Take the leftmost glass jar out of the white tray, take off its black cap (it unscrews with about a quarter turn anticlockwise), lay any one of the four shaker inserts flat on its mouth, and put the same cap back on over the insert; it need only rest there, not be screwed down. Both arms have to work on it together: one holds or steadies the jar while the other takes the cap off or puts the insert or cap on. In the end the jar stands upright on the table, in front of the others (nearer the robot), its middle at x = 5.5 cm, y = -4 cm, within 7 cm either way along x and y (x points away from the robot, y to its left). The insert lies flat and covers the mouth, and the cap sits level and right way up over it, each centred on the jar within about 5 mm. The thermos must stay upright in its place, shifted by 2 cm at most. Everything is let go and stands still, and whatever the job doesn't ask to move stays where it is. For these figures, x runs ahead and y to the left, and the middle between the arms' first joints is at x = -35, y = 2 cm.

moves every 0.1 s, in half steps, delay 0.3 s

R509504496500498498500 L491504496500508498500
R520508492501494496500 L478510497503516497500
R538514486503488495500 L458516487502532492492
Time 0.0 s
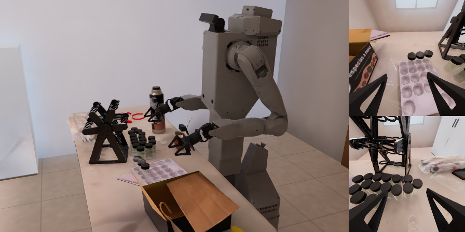C520 R455685745413537467466503594089e606673796 L496686630413537466464501593089e643673691

R555524481506484491500 L449520479500538490492
R541522488506488493500 L459514481499528494495
R541520488506488493500e515484536 L460512477497528493494
R526514491503492495500 L471512494501522496494
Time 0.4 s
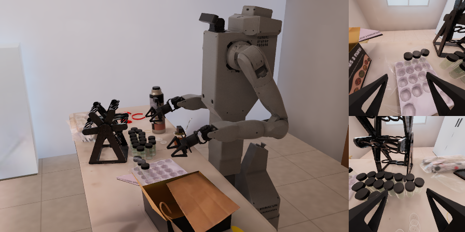C520 R458686743415539464462503592089e607672798 L492689630411540480478499598083e641675682

R538516486504488493500 L461520490500530492500
R528514492503492495500 L470512487499522494500
R542518487506488493500 L459516481498530491494
R551522482508486493500 L453520482498538491494
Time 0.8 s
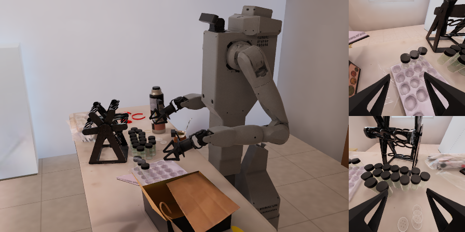C520 R465689741420543460456501590089e610669804 L485692627410544497496500600075e636676664

R540518486504488493500 L460518485497530493500
R541520488504488493500 L457512472493522494500
R548522488508486493500 L450516487497526495500
R546518485506486493500 L454526502499520494500
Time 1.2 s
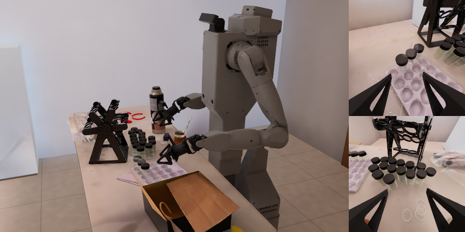C520 R472691738425548455449500586089e612667809 L478696625415550517518498598069e629674647

R539518488504490493500 L465510492496506499500
R519508496503496497500 L484502499
R509504498 L493506505
R505504497 L498508508
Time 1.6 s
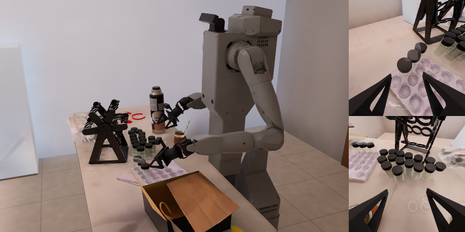C520 R480695736430553451443499582089e614664813 L471699623419553527531499595069e620672635

R502504498 L498506508
R504504499 L499506506
R504504499 L499506506
R502504498 L499504504
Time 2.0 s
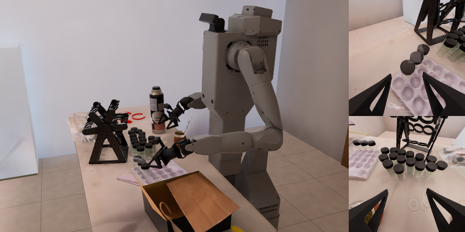C520 R481695736431553451442499581089e614663814 L469698622419552527531500595069e619672635

R502504498
hold
hold
L497504503502496502494
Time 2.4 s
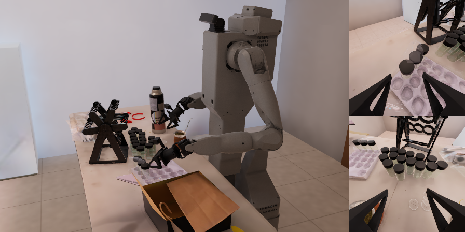C520 R481695736431554451442499581089e614663814 L469699622419553527532500595069e619673635

L495506503503490505494
L492512509504480511493
L493518515507472516500
L494520517506470518494
L493522521506472518500
L486518515504480511495
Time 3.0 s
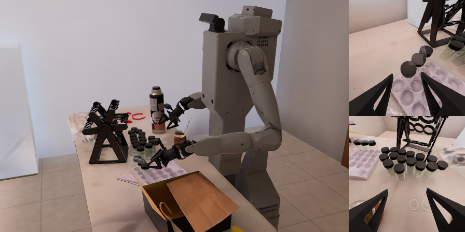C520 R481695736431554451442499581089e614663814 L467700622414548518522501598062e619675642

L484516509505486507500
L484508501501494504500
L486502497
L493500496
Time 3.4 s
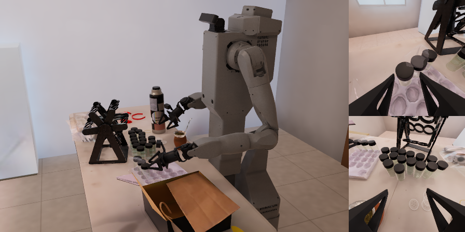C520 R481695736431554451442499581089e614663814 L465704626408538505505499600055e619679657

L497498495
hold
hold
L499496496
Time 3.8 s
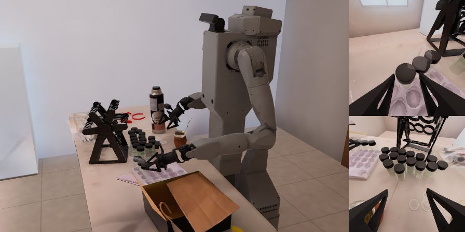C520 R481695736431554451441499581089e614663814 L464705625407537503503499600054e617680659

L500494492
L499496494500500500475
L500498498500500500475
L500498498500500500487
L500498498500500500487
L500498498500500500487
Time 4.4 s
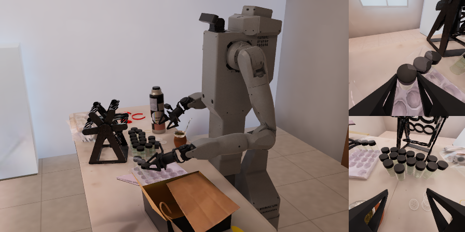C520 R481695736431554451441499581089e614663814 L463705625407537503503500600044e617680658

L500488500
L500478498
L500454498
L500432498
L512422501500504502490
L526424504500508502490
L561450509500516502490
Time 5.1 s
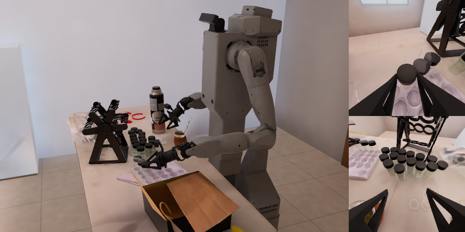C520 R481695736431554451441499581089e614663814 L464701625408539503503499600044e618680658

L593474516500522500490
L590500548500528498490
L569508576498530498490
L537506612500534500490
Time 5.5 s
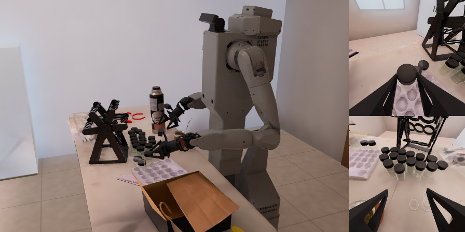C520 R481695736431554451441499581089e614663814 L470687626407537509510499600044e624678654

L520502633500536502490
L514504636500536502490
L513504630500534502490
L512504625500534502490
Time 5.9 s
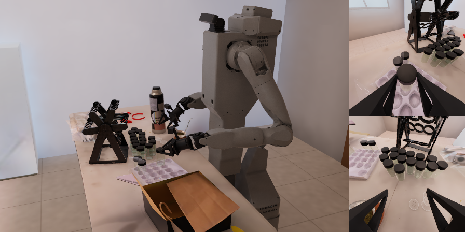C520 R481695736431554451441499581089e614663814 L482689642412538528530499595044e637673649

L510500625500534502490
L509502621500532502490
L508504616500530502490
L500520594500520502490
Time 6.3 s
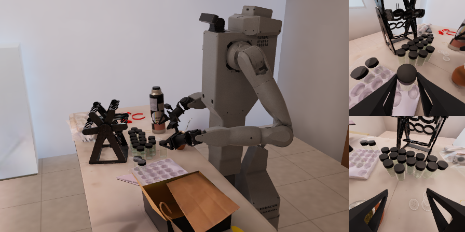C520 R481695736431554451441499581089e614663814 L485692669422538549553499585044e637672648

L494534576500510502490
L491546561
L488548557
L491538541
